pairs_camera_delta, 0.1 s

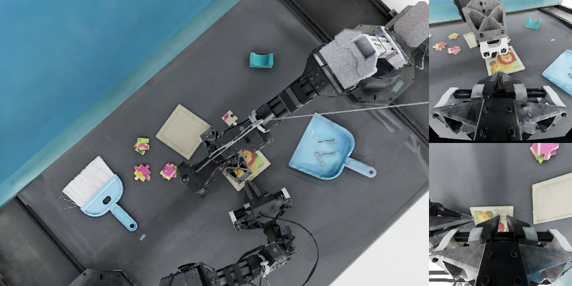R 28 41 1393, 0 16 99, -63 -76 13, 16. L 85 106 1381, -35 -72 59, 92 -40 6, 0. Camera 1396, 0 -16 -99

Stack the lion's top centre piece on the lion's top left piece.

R: position x=+0 y=-1 z=+1 rotation rx=-0.1 ry=+0.4 rz=+0.0 grip=-16 | L: position x=-2 y=+1 z=+4 rotation rx=-0.6 ry=-0.2 rz=-0.6
